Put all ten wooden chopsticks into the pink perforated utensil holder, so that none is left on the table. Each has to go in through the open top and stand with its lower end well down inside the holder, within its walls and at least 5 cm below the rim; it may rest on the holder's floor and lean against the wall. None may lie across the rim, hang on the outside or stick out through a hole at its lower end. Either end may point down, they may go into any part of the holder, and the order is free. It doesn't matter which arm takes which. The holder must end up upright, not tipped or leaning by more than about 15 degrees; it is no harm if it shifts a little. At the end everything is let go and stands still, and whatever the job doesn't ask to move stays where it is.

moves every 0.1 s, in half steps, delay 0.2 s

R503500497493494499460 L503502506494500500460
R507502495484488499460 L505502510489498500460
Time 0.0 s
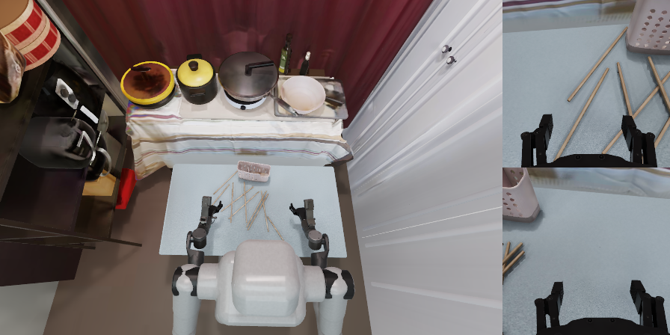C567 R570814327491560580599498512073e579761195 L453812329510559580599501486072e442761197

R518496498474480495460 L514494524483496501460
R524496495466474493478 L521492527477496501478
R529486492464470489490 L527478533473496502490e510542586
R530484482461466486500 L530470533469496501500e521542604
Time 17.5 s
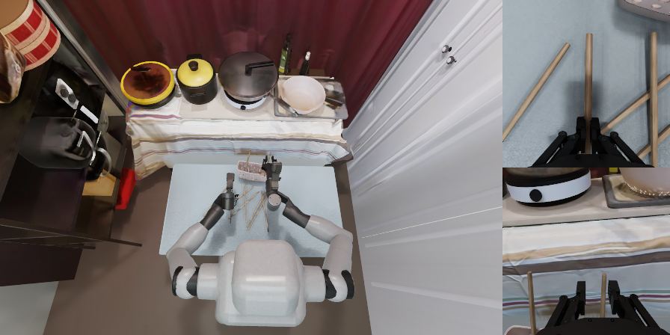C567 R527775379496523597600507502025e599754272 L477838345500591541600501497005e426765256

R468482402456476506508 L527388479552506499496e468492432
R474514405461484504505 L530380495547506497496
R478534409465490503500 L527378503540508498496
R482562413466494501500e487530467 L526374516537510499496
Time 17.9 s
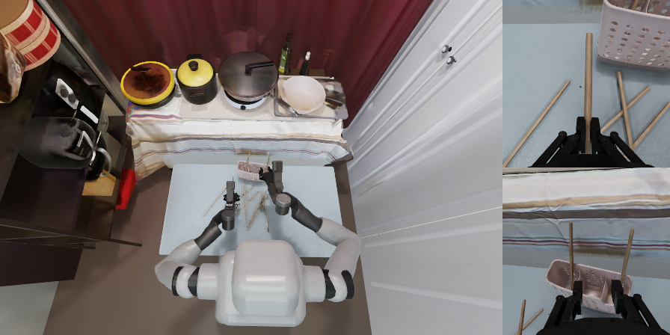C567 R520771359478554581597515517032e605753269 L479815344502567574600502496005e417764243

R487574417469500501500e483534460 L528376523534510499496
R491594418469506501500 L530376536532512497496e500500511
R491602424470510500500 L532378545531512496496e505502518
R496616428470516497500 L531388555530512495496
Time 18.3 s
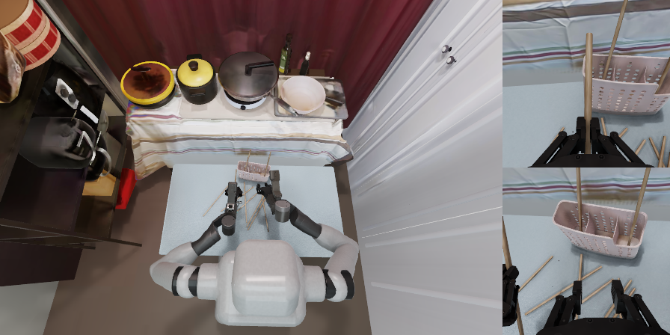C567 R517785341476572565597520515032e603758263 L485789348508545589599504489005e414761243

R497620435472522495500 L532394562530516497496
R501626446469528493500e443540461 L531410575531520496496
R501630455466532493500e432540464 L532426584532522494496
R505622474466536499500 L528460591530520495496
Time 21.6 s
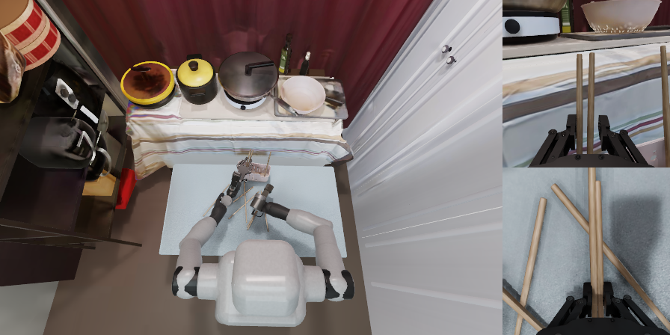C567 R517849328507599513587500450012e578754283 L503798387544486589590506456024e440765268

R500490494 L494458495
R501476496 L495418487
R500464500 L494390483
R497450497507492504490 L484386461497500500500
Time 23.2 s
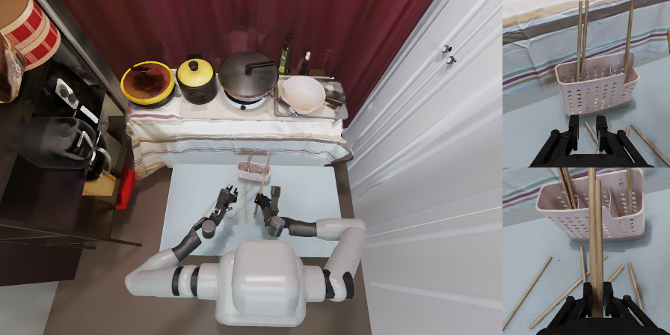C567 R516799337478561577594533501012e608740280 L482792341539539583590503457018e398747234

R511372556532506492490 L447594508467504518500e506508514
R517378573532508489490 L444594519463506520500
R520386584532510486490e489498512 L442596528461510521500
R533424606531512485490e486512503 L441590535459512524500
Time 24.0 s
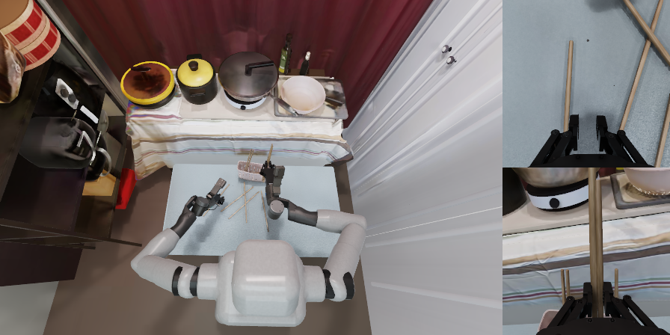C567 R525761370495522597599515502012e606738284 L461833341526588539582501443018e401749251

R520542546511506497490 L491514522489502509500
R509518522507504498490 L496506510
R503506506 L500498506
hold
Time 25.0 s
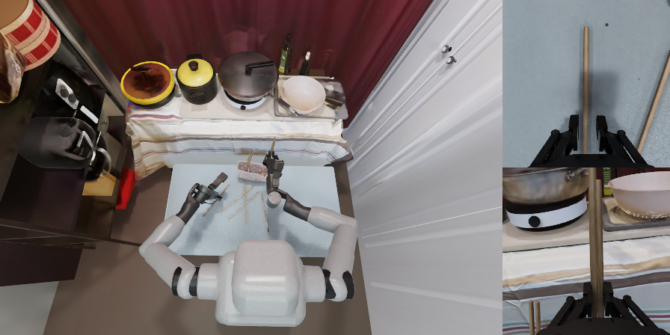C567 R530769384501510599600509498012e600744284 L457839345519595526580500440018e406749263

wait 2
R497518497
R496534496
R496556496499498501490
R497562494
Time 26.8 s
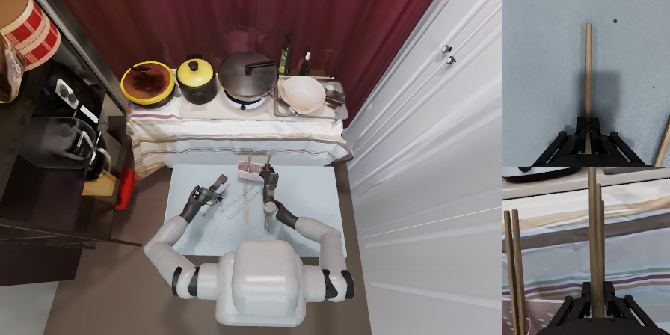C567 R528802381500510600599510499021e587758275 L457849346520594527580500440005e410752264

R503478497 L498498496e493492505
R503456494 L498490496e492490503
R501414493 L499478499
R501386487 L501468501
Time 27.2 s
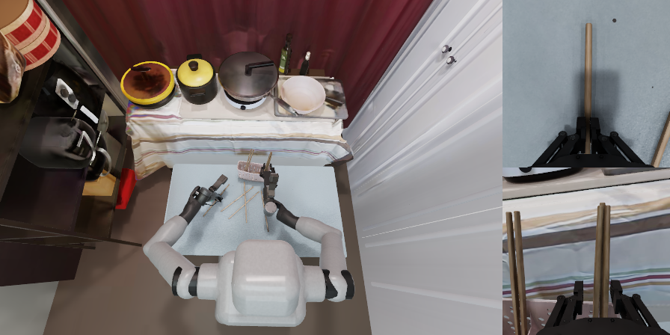C567 R528800380500511599600510499030e589757275 L457849345520594526580500440005e409751264

R498372476500496503500e553482487 L499452499506500497496
R493376463497492503500e551486477 L498442493511498494496
R483422421487486502488 L501410487526496486496
R469464387479478499488 L508382486540496477496
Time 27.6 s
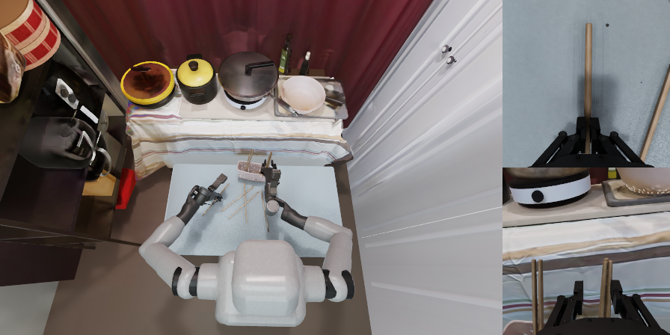C567 R527779376498512599600509501030e599753274 L457841345521593529580500441005e405749261

R464504380474478498492 L506370497542494479496
R467522388476482497500e523516445 L506370508536494482496
R474546405476484497500e512526440 L510368528535494483496
R483560419476488497500 L509372538532494486496
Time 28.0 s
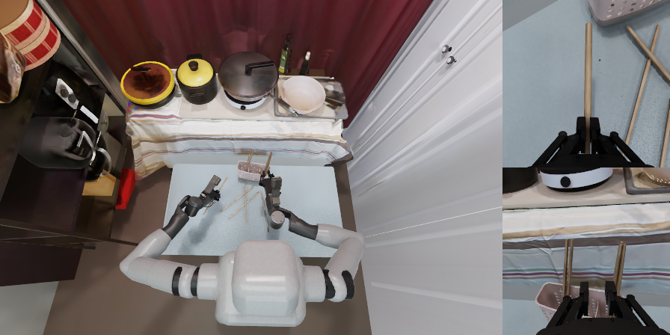C567 R521773355486526595599508513018e608751268 L459817345532578554583504445005e394741247

R492574435476492494500 L513374548531494487496e495492485
R492586441473494494500 L516374556529494489496e504510493
R499602450467496491500e492522465 L524380566531492485496
R505612459466496490500e486526462 L531384575533492485496
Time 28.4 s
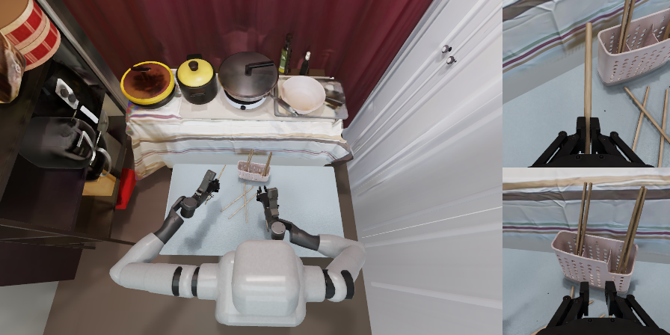C567 R518786339479543588598508519018e609755259 L461790354536560571586507450005e391736243

R512624470461500489500 L546398586538494483496
R518632478456502486500 L559410592542494481496
R519628491450504486500 L580452587543494480496
R524622500448506485500e451524515 L600480587547496475496
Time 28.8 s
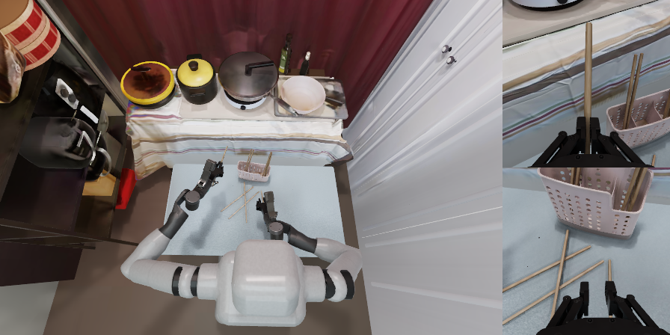C567 R519810330482567572598505520018e606759255 L468767370538534586590509457005e398745248

R525594512456506486500e446522518 L607518564539498476496e621582546
R523578510459508489500 L607536547533498479496e625568539
R516546515471506493500 L583536525523498484496
R511524518483504495500 L560528512514498491496
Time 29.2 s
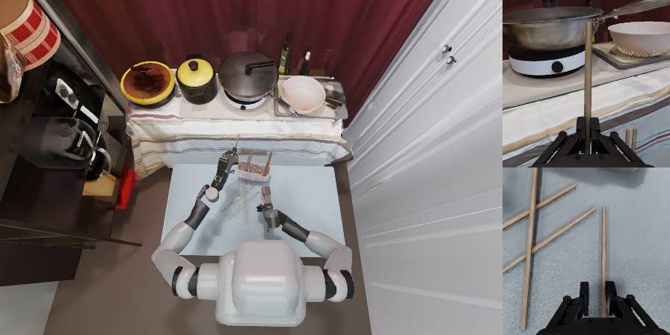C567 R522834328491590543599502517018e597763258 L488763386538497593592508463005e417760257

R505512510491502498500 L527512506507498495496
R503502506 L510504504
hold
hold
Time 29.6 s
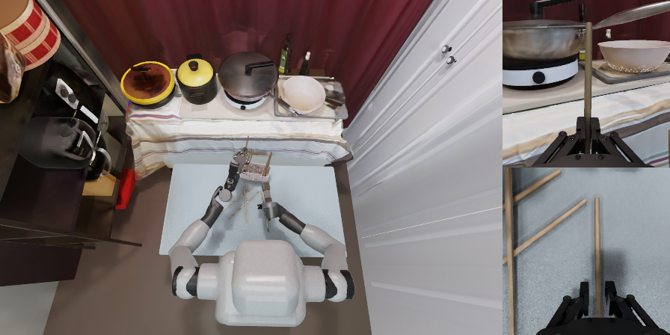C567 R524839330495594533599500515018e592763263 L498768388536486592593506464005e430766261

hold
hold
hold
hold
hold
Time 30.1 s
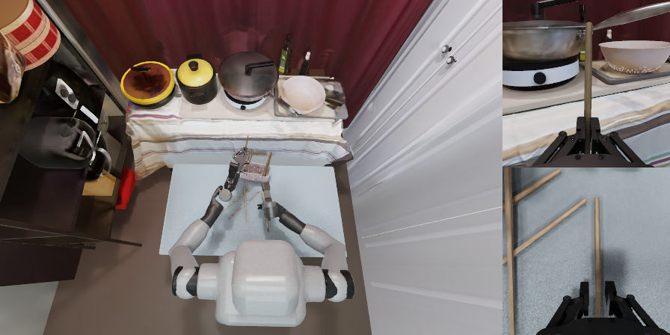C567 R524839330495594532599500514018e592763263 L498767389536486592593506464005e430766261

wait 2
L499516499
L498534496
L500554494497500503496
L500564494
R501522501 L500564494
R504542501 L500566494
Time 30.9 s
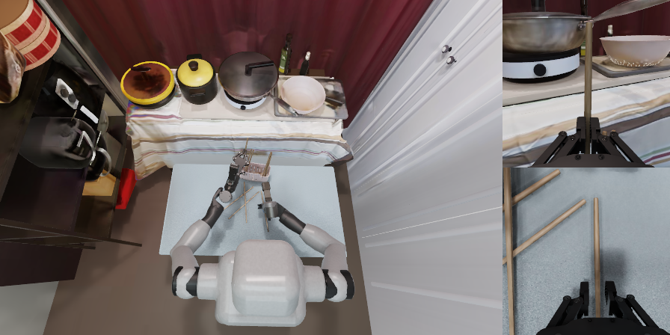C567 R524839330495594532599500514018e592763263 L497774388536486592593506465005e432766261

R504550496 L500566494
R500546494 L498566496
R498532496499500499493 L498562496
R498520496499500499493 L498562496
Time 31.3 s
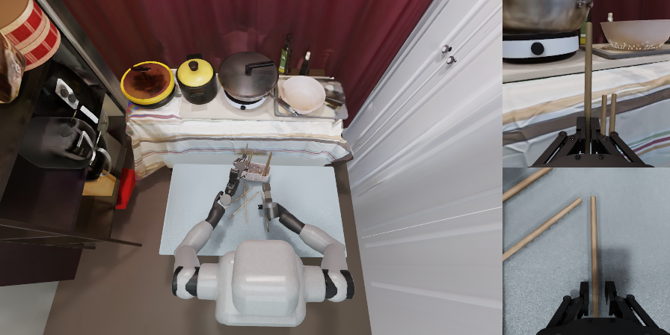C567 R525846331495594533599501514018e591763263 L497787387536486592593506465005e436767261

R497510497500500500495 L500552497
R497506497 L499544499
R498506496500500500489 L500524500499502501522
R500506497500500500489 L500512500499502501522
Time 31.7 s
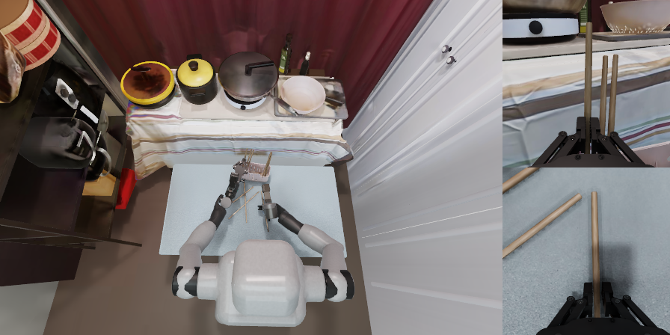C567 R525849331495595532599500514011e590764263 L496798387536487592593506465005e441768263

R498504496500500500495 L501502501500500500516
R498504496500500500495
R498498496500500500495 L501476496
R498490496 L498454493
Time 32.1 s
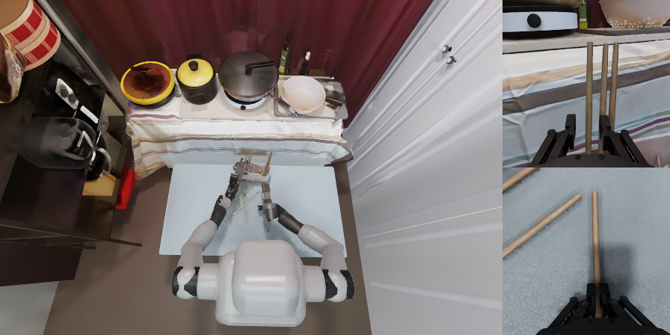C567 R525849331495594532599500514005e590764263 L496801387536487592593506464025e442768264

R500478497 L495416485
R500470500 L492390482
R494450497509498502495 L489380468497500500500e443498444
R491432495517498505495 L487386452493498502500e448498438
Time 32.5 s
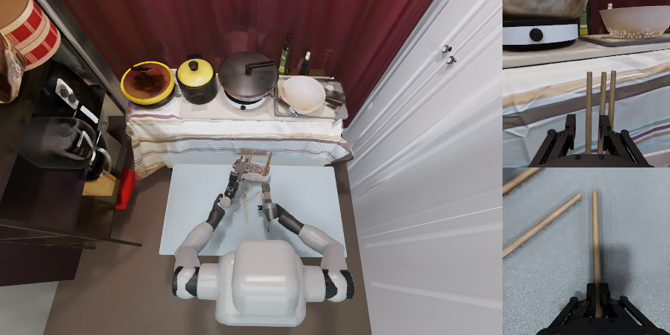C567 R525846330496595532599500514005e591764262 L496789385536488593593506465025e435768259

R482400502536498508495e533504452 L480424422483492503492
R475374512551496512495e536504443 L478458398473488505492
R471368514550496514495 L483492392469488504495
R475368521546496512495 L483506400470490503500
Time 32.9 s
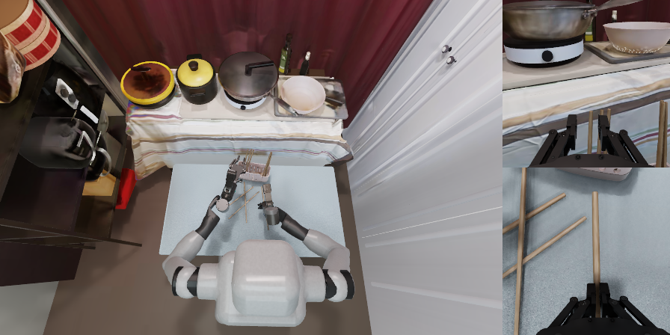C567 R523829332492586551599500515005e597763257 L492771374531499595595505469021e424766247

R477368528543498512496 L484532414470492503500
R483370530540500513495e505504480 L483546424472492504500
R487370537539500511495e497506483 L483570436469490504500
R492372541536502511495 L486584444465490503500e521506454
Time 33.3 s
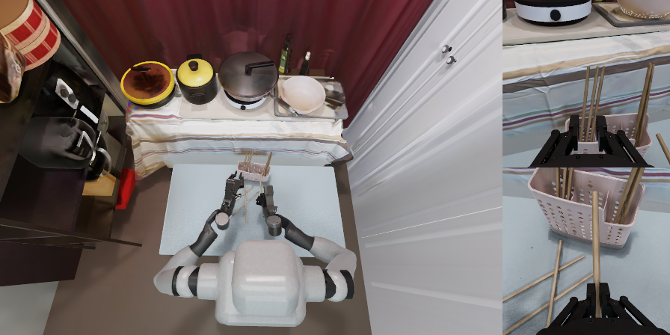C567 R519801338485562577598503517005e602762253 L489775355524522595597502475018e419765233

R499374554536502511496 L491606454459490503500e537514466
R504376564537502513496 L494620462456488503500
R516398574537506510496e493500510 L499632475452486505500
R522418580536506508496e489502509 L505634486449486505500
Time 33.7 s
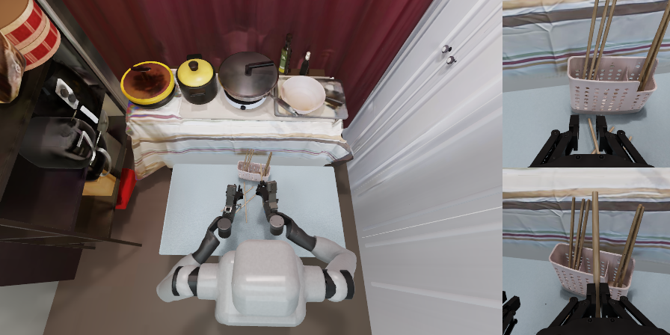C567 R518774348481538591598506517005e602762253 L487795344516548586598499482018e424766227

R530462585534508507496 L514624502446484505500
R538486592537510507495 L520618511444482505500
R533522588534512504496 L530592517449482502500
R529540587531512502496 L533576517452482502500
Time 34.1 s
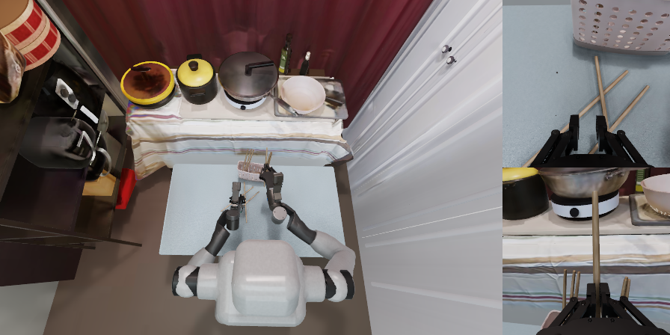C567 R522760365484510598598509515005e600762257 L488823340505579562600498494018e440772232

R517548564521510501496 L530550514465484500500
R510542548517510499496e448516515 L526530513476488500500
R499524521508504500495e465512506 L510514507489494500500e507494537
R502512507 L502502504e484498518
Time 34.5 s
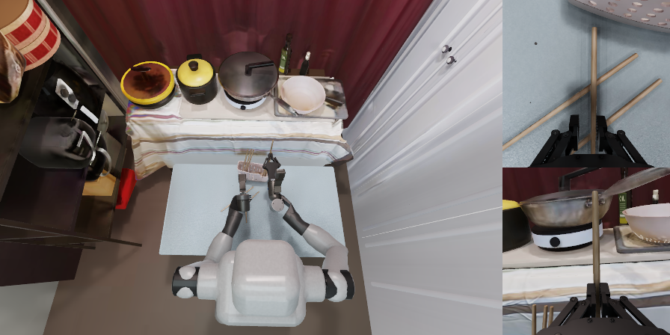C567 R528765380492488599599509509005e593764261 L495837342498594535600500506018e461773246

L492500503
hold
hold
hold
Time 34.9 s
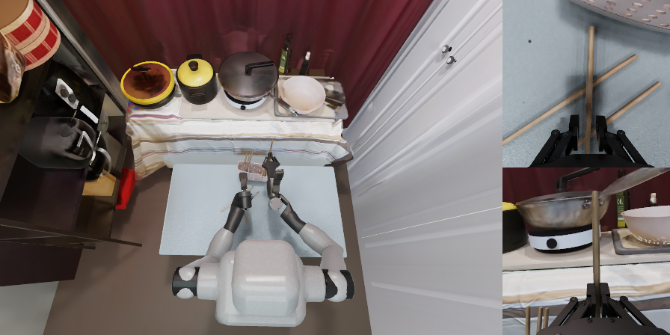C567 R528768382494486599599509508005e590765261 L496838343498595533600500508018e462772250

hold
hold
hold
hold
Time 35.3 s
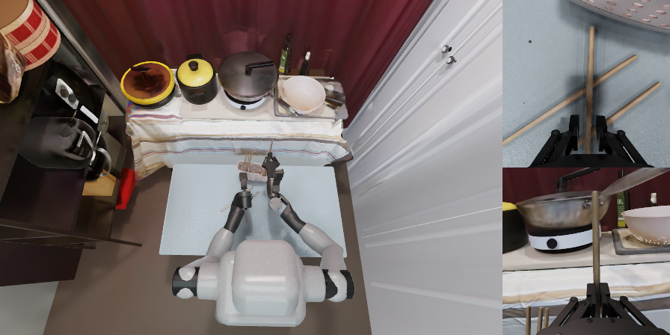C567 R528768382493486599599509508005e589765261 L496838343498595532600500508018e462772250

R500522497 L503512500
R498542496 L506524500500504500500
R495564493 L504536501e467498521
R495572493500500497496 L501542501e464496527
R495576493 L496534502
R497576494 L500526500
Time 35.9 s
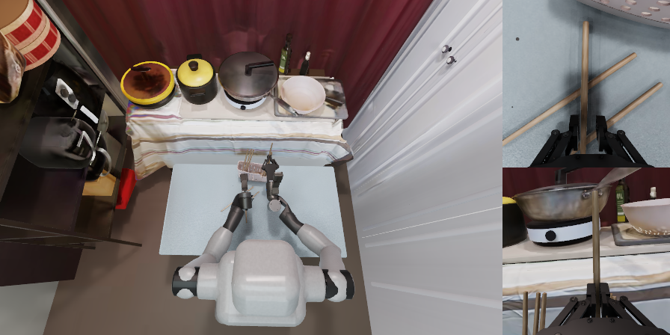C567 R528776382494485599599509508005e587766261 L497844343499595532600499507018e459772252

R497576494 L500516500500502500493
R497576494e456510497 L499510501500502500493e481496515
R497566494e459508500 L499508499e478496515
R503556497 L497508497
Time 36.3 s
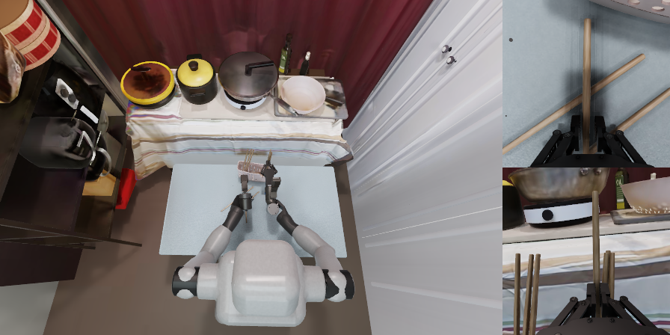C567 R527791381493485599599508508005e580768261 L497848343499595533600499506013e456772255

R503532500499502499521 L497508494499500501489
R500510503499502499522 L497508494499500501489
R500498503500500500516 L500506494499500501495
L500506494499500501495e490498507
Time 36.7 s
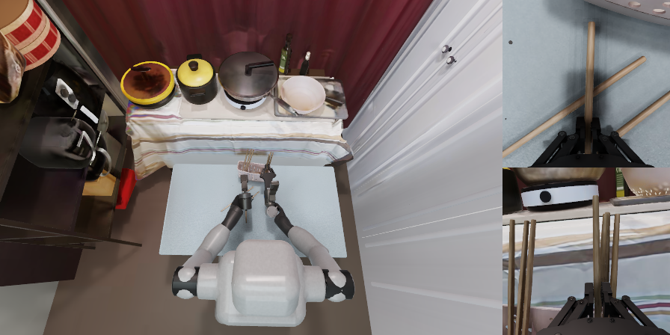C567 R527800380494486599599508507016e575768261 L497849344499594533600499505006e453771257

R500476497 L500500494499502501495e486498506
R501452496 L500492494
R499416486 L501478496
R501388482 L501468499
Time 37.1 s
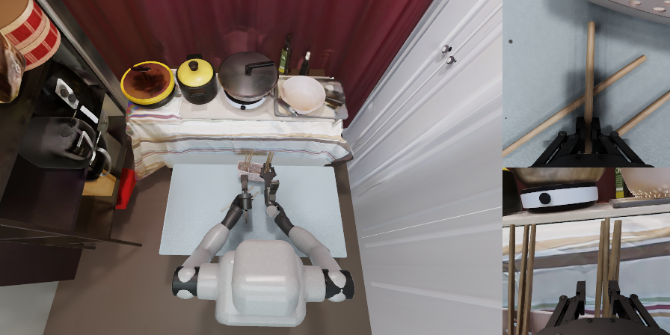C567 R527797380494487599599508507025e577768260 L497849343498595533600500505005e452771258

R496382469497490500500 L496456496507502498495
R491392459493480499500 L488450492513506498495
R479436437481464494493 L475444485525512499495e426502456
R466470419473450488493 L467438483535518500495e399494445
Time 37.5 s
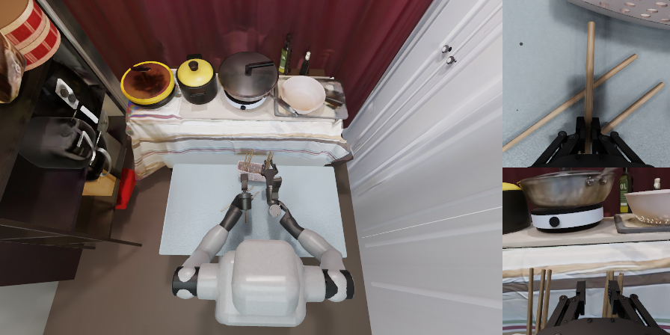C567 R526777375489490599599506511025e591766255 L496841343499593535600500503005e449771255

R461494412470448483495e592452468 L464434480538522500495
R457498414474450481500e571452479 L464428483537522499495
R456510418475450480500 L461416492534522499495
R453520424476450475500 L460408499532522497495
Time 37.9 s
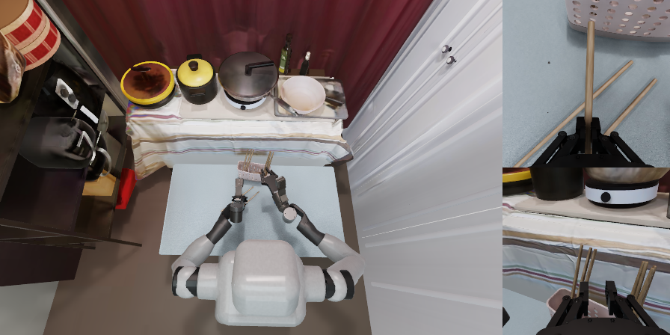C567 R519773359456513589590502544019e610757250 L489827341505581558600500491005e430769245

R452528431479450473500 L461398510531522496495
R451536433482450470500 L457394517530520497495e418442476
R451546441486452468500 L459388533531520496495e430442484
R450552445489452468500 L462388538528520496495
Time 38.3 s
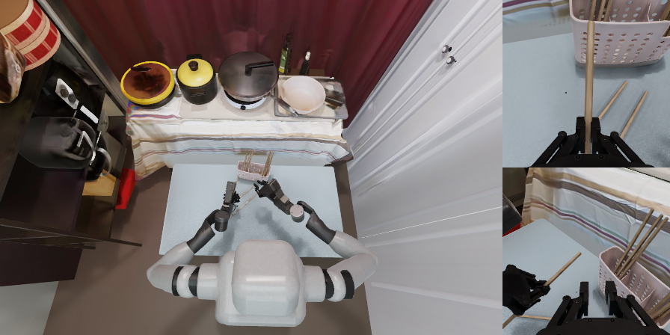C567 R508780342432538563567498574019e618749254 L481808342518565573597501475005e410759240

R450562451490450466500 L465386550528520496495
R450566454493450466500 L473390556528520493495
R453572459499452466500e446496573 L481398567527520492495
R453576462501452466500e436496575 L489408574524518492495
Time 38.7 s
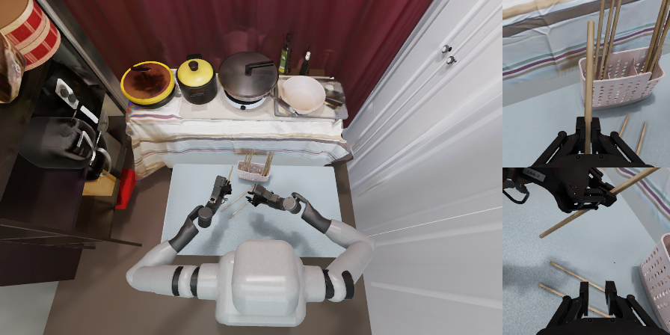C567 R498792330426560531534493594019e614746267 L475785351533548581592503461005e398747239

R455580466503454465500 L500422582526516489495e511512535
R458580472507454466500 L512432587526516486495e527528541
R461582472510452466500 L529458587523516484495
R462586473514452467500 L540470586525516482495
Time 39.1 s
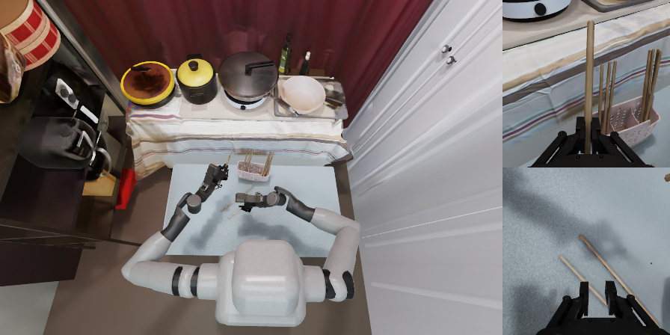C567 R488808322437577508497488599019e600744282 L475767366548529582585505448005e397745246

R464584477517452470500 L560496577523514481495
R468584476517454470500 L571510574523512478496
R474578481519458474500 L583526552519512477496
R477572481520460478500 L584534536516510477495
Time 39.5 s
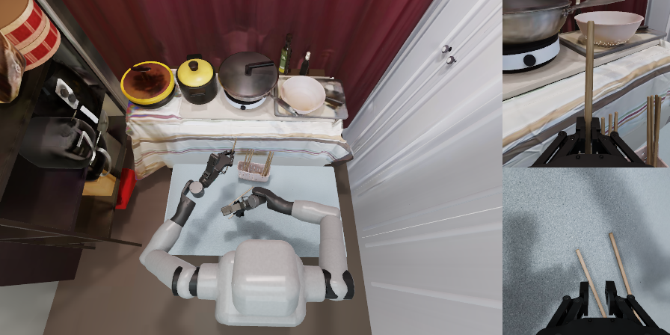C567 R479825316455589497460483590019e581741294 L485762383560506580579504439005e408753257

R488554489515470484500e442510495 L567528513511506483495
R491536492511480488500e463514490 L548522495505502488496
R497520497505492494500 L524508495503502494495
R497506494 L510508495
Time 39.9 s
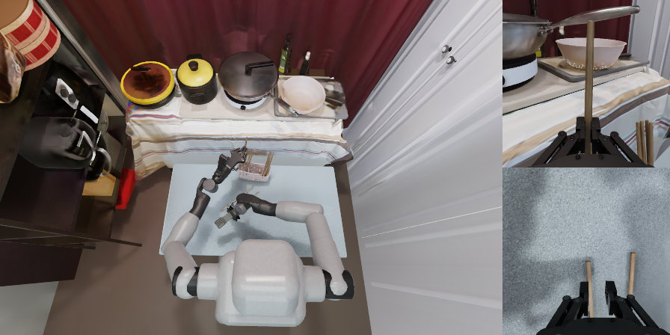C567 R475837313468595499436479574019e566741296 L499766388564488576576499435005e423761266

R504504501
R503502500
hold
hold
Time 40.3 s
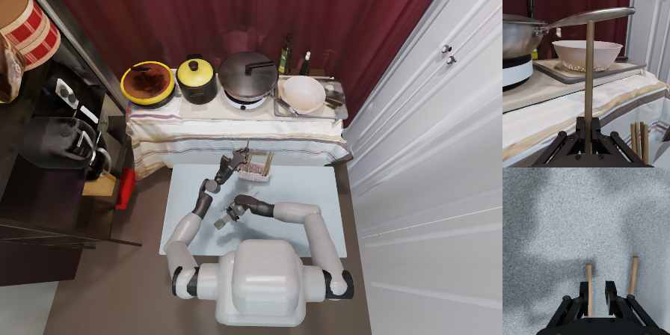C567 R474839313470595500434479572019e564742295 L501767388565487575576498435005e426762266

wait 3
L501522499
L500542497
R503520503 L501566496
R506540505 L498572496
R504546504 L498576496
R501542501 L498576496
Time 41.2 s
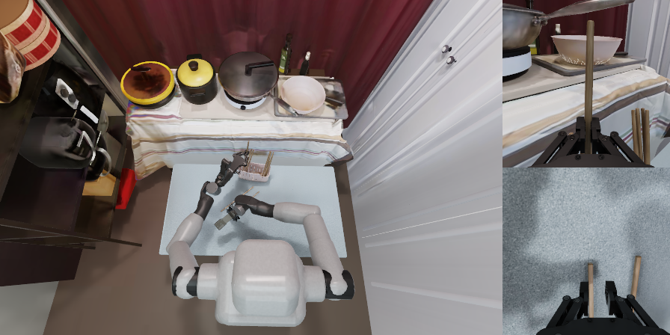C567 R475841313470595500433479572019e563743294 L501776387565486575575499434005e429763266

R500528500499500501492e492524482 L500574497
R500518500500500500492e497520483 L499572499
R499510499 L497562500
R500508500 L497552500
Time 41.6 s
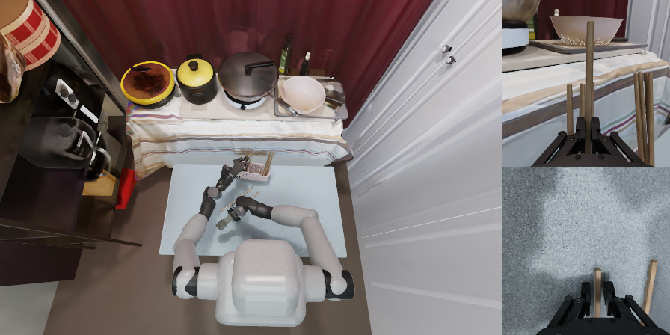C567 R475848313470595499433479571013e561746291 L501791386565486575575499434005e435764268

R501508499500502500490 L499530501499500501522
R503508497500502500490 L499512504500498500522
R503506500500500500493 L500498503501498499516
R503506500500500500493
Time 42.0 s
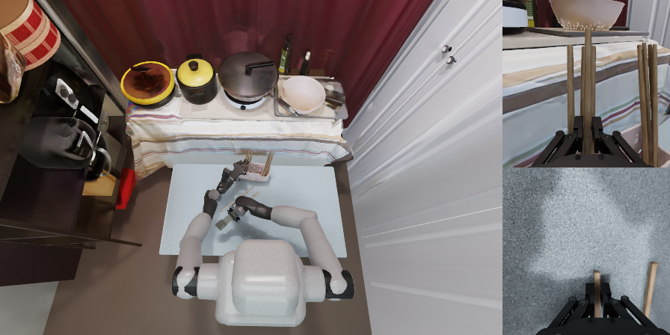C567 R475849313470595500433479572007e561747290 L500800385565487575575499434017e441764271

R504506498500502500493
R504506498
R504506498
R504506498
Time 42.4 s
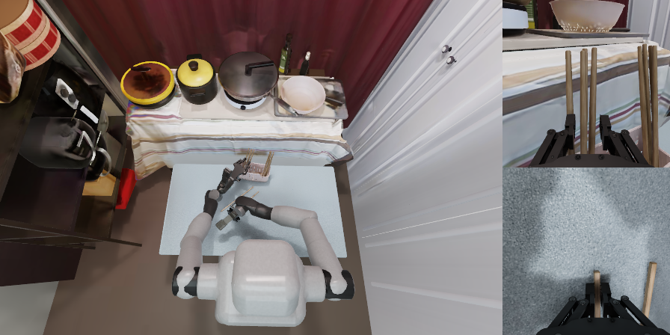C567 R475849313469595500434479572007e561747290 L500800385565487575576499434026e441764271

R504506498
R504506498
R504500498 L497480497
R504494498 L496458496
R501480499 L494422489
R497468503 L495396485
R502450507496506504493 L489386474500504503500
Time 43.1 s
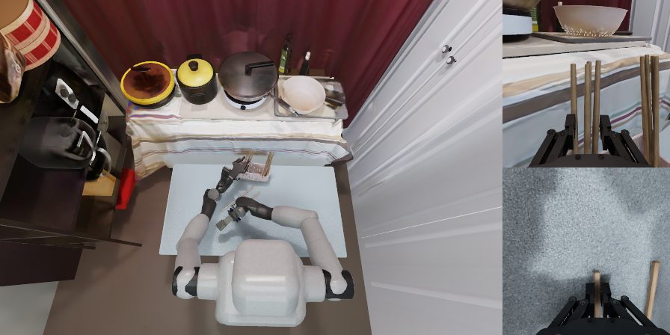C567 R475848313470595500434479572007e562747291 L499794385564488576576498435026e436764268

R509438508493512507493 L486392465497506506500
R525414520488526516493 L474428443489506512492
R536394525481538523493e604500487 L469462425484508518492e417468437
R547386538483544525493e612504473 L468490416481510521495e425462436
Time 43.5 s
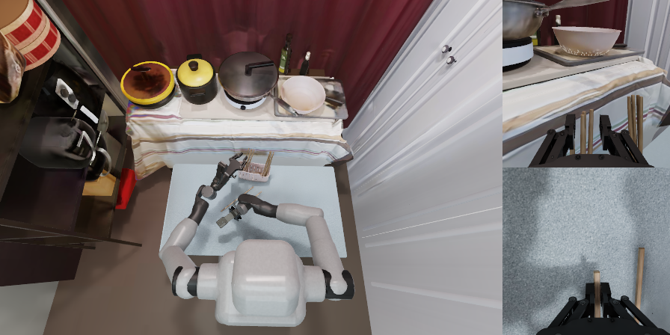C567 R477838313467594498440481578007e570745292 L495774380566493575575498434024e419761259

R542384534484546529493 L470496421482508519500
R544382538487546529493 L473508423482508519500
R546382545490546529493 L477518424482508519500
R542380549493544531493 L482532429482508522500
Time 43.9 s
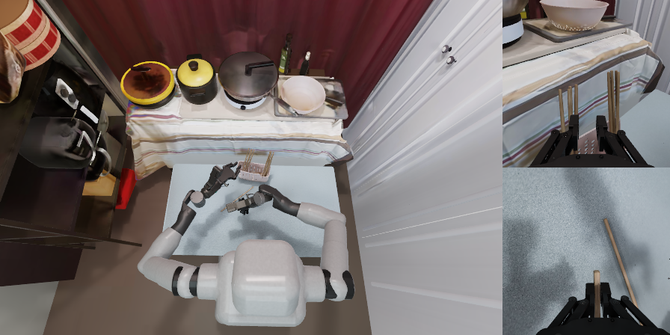C567 R488815320450587500471484594007e591745287 L489772364569513571572499430018e404752248

R540382554494544530493 L486542433482508522500
R541384559497546530493 L489552441484506520500
R539384561500548530493 L492558444484504520500
R541388562501548528493 L498568449482506522500
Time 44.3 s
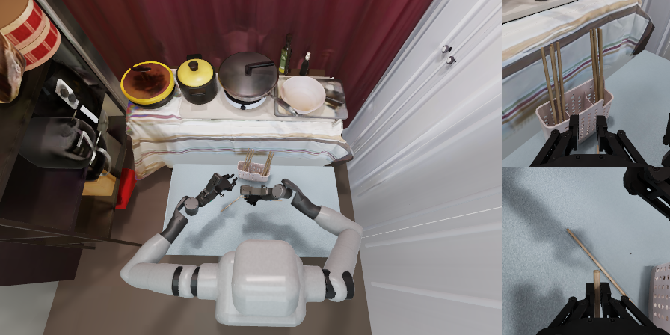C567 R497792331435575514507487599007e605746278 L485779351569532565568500427018e395743242

R538388565504548528493 L502574453480506522500
R538396568508550529493e478550453 L506578464480504522500e513520504
R534402567510550531493e459558456 L510578474482504522500e522530509
R534416564510550531493 L516580482481504521500
